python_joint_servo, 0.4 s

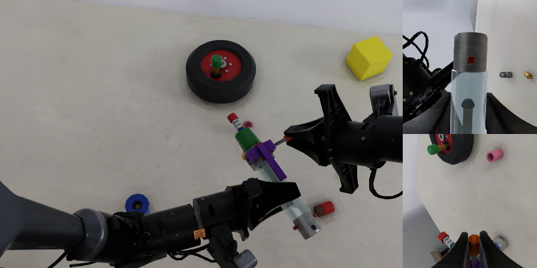R joints -2 87 -50 62 53 2, 319 -163 190, 36 69 -63, -52 -41 -75, 10. L joints -61 114 -44 3 -60 92, 225 -153 176, 42 -90 -10, -1 11 -99, 30. Camera 10 -61 722, 48 7 -87, 14 -99 0
right.servo_j([-0.030, 1.520, -0.880, 1.079, 0.932, 0.044])
right.gripper.move(0.010)
left.servo_j([-1.061, 1.991, -0.773, 0.056, -1.046, 1.604])
left.gripper.move(0.030)

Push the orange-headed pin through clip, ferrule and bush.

right.servo_j([0.000, 1.497, -0.851, 1.102, 0.920, 0.056])
right.gripper.move(0.000)
left.gripper.move(0.000)
